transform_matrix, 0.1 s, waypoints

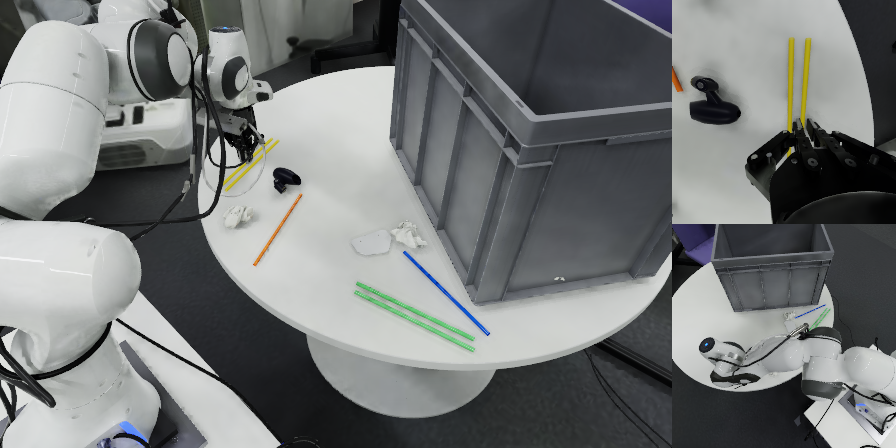R 589 455 17, 0 0 -100, -31 95 0, 13. Camera 1 -480 773, 52 52 -68, 70 -71 -1
matrix: -0.951 -0.309 0.001 0.589 -0.309 0.951 -0.002 0.455 0.000 -0.003 -1.000 0.017; gripper: 0.013

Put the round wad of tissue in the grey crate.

matrix: -0.950 -0.312 0.000 0.589 -0.312 0.950 0.001 0.455 0.000 0.001 -1.000 0.037; gripper: 0.017
